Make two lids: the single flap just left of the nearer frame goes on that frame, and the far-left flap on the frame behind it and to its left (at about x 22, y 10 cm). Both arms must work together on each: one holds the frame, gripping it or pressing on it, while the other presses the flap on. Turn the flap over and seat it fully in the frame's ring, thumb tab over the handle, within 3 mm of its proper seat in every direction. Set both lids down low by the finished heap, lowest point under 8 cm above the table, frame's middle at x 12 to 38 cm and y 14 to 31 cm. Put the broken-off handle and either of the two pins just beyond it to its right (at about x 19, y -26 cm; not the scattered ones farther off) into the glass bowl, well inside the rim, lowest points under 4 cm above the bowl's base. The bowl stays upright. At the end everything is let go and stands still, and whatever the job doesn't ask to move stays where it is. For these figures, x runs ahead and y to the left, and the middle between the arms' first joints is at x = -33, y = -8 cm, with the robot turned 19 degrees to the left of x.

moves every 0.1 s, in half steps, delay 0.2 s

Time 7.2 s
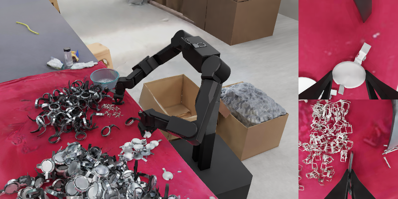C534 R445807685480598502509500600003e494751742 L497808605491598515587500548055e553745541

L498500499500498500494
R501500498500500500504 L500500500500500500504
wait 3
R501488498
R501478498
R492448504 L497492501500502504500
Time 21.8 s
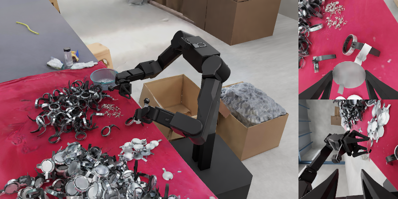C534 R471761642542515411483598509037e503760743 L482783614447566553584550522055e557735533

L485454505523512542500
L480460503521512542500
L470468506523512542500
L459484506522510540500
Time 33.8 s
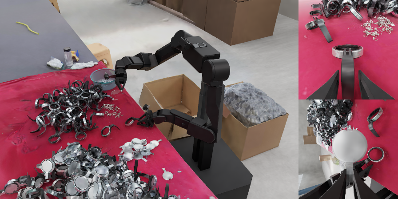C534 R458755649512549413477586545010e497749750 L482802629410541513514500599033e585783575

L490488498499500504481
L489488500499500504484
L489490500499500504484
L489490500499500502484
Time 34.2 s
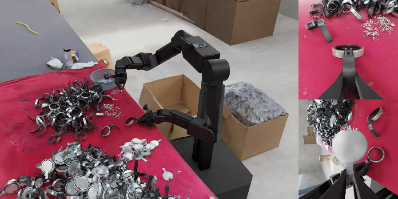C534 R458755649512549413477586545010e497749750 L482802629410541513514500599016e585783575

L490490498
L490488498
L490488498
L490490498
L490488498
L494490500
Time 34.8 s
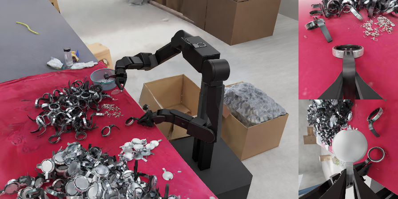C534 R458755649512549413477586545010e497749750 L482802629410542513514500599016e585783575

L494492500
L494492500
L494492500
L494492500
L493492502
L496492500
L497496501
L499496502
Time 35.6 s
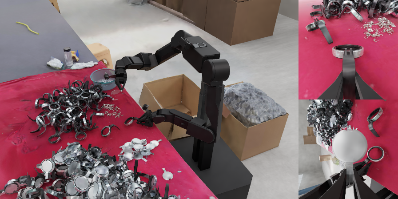C534 R458755649512549413477586545010e497749750 L481801628410541513514500599016e584782575

hold
L497496501
L499496502
L499496502
L497496501
L497496501
L499496502
L499496502
L499496502
L497496501
L499496502
R501502498 L499486502494500504490
R501502496 L497478501489500507490
R501506492 L495462502481500512490
R503508486 L493444506470500517490
R505510481 L485436505463500520490
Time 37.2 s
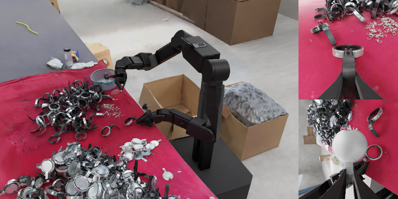C534 R458755649511549414477586546010e497749750 L480799626408539508512508599016e583782575

R505512476497498497490 L478438502458498523490
R506512472 L469452497456498522490
R503516474 L466466494456498522490
R501518475 L467480486453496519490
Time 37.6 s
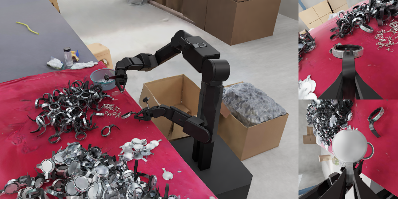C534 R458756646512549413477586545010e497750749 L477786624403524495505539592016e577781574

R500518477 L467484486453496519490
R501518473 L464480487453496519490
R502520471 L462480486451494518490
R506526462 L466480488458496516490e473492499
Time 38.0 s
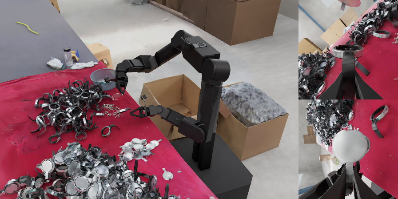C534 R459758642512548413476586545010e496752746 L470779621401504486493568573016e570779573

R508532456 L470486489463496514490e479492499
R510532455 L481494489475496510490
R510530457 L483498487485498505490
R505524470 L492498493493498502490
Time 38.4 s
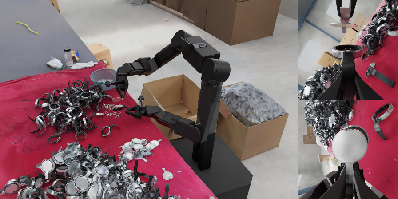C534 R461762636512548413476586545010e496754741 L464774619402487485481584550016e565777572

R504520478 L497502497
R500514489
R498512493
R500510494
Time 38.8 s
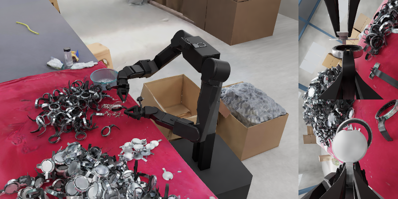C534 R462765631512548413476586545010e495756737 L463774618402485484479586546016e563777572

R500510494
R500510494
R500510494
R500510494
R500508496
R501506498
hold
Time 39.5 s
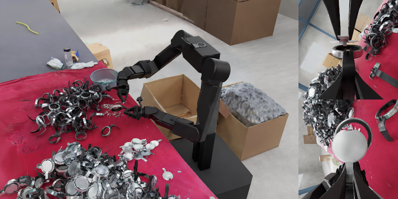C534 R462765631512548413477587545010e495757737 L463774618402484484479586546016e563777572

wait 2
R493506495
R486510491
R486510493
R491502495
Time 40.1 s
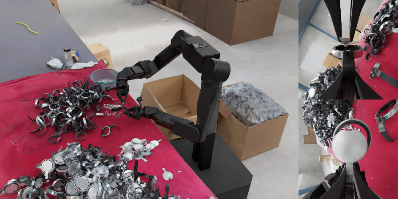C534 R461766630512548413477587544010e495757736 L463774618402484484479586546016e563777572

R494498498
R497496497
R497496497
R499494497
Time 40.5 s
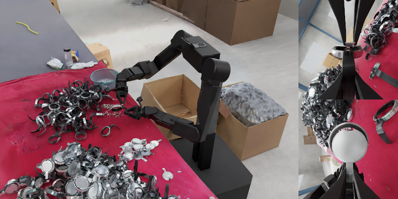C534 R460768629512548413478587545010e495757735 L463774618402484484479586546016e563777572

R498496499
R498494499
R499496497
R498496499
R498496499
R498496499
R498496499
R498496499
R498496499
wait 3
R499500497
R500500496501500498490
R498502493
R500502494
R500504494
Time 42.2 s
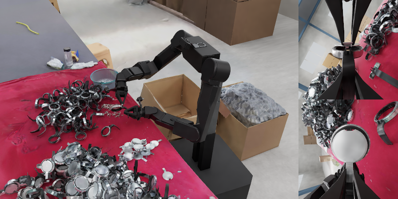C534 R460767628512548413478587545010e494757734 L463774618402484484479586546016e563777572

R503504492
R504506489
R506508483
R508510479499496497490
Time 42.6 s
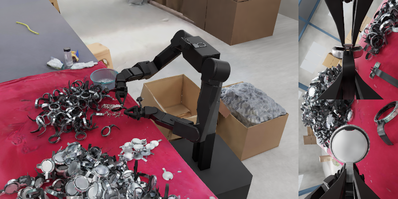C534 R460768628512548413478587545010e494757733 L463774618403485484479586546016e563777572

R509514476500496496490
R512516474500496496490
R515518469500494496490 L502498505
R517514476500494496490 L503494510
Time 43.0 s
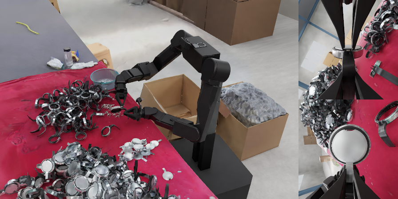C534 R459769625513548413478587545010e494758731 L462775616403485482479587545016e563777572

R518510481 L503492514
R516502497501498498490 L504490518500506504490
R513496505500500500490 L504490518500506504490
R510492512 L504490518501506503490
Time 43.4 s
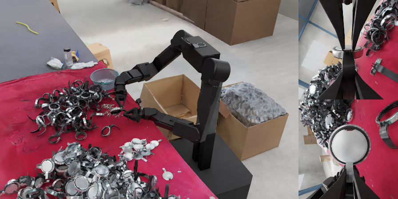C534 R459770624514548413479587545010e493758730 L462776615403486481479587544016e564776571

R506486519499502502490 L504490518
R505488515 L505492517
R507492509 L503494514
R506498507 L503498510
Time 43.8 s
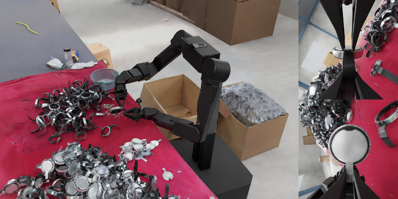C534 R459769625512549414478586546010e493758731 L462775616403485483479587545016e564776571

R506498507 L503498510
R506498507 L503498510
R506498507 L503498510
R506498507 L503498510
R505498504 L502498507
R505498504 L502498505
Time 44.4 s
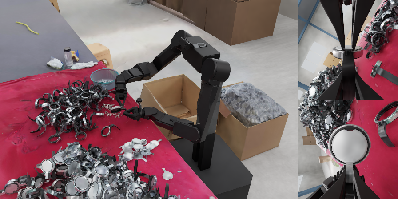C534 R459769625512549414478586546010e494758731 L462774616403485483479587545016e563776571

R504500501 L500498504
hold
hold
hold
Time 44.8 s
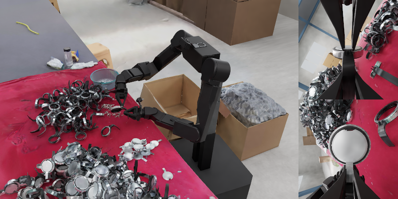C534 R460769626512549414478586546010e494758732 L462774617403484484479587545016e563776571

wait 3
R503500499500498500518
R503500499500498500518
R500500500500500500515
L500500494
L501502492
L501502492
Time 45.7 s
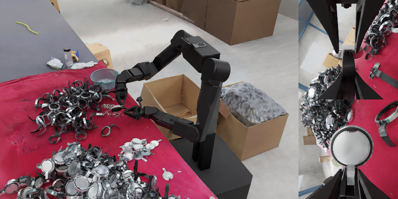C534 R460769626512548413478586545026e494758732 L462774618402484484479586546016e563777572

L501502492
R498498506 L500502494
R497496509 L500502496
R490490526502500501500 L497504490505498498490
R486484539504500501500 L493504485510498497490
R478486566512502509500 L485506467521496495490
